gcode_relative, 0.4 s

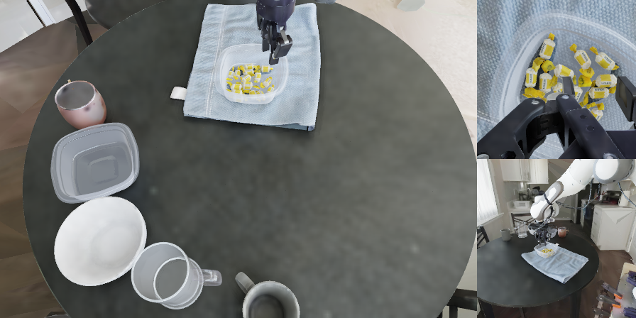R 678 -30 115, 0 0 -100, 95 32 0, 41. Camera 1219 -107 655, -45 0 -89, 1 100 0

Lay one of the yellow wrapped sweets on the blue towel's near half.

G91 G1 X-0.1 Y0.9 Z-52.0 A0.0 B0.3 C0.0 S21.4
